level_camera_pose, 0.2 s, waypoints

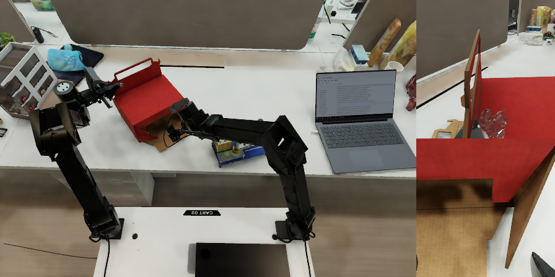R -85 797 558, -38 71 59, 83 -2 56, 89. L -327 692 670, 80 1 60, 60 4 -80, 3. Camera 869, 1 85 53, 100 -2 0
R479699389462571559583498556089 L418673417580501560560504420003

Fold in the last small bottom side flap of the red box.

R480703391458570558581499559089 L419673417581501559559503419000
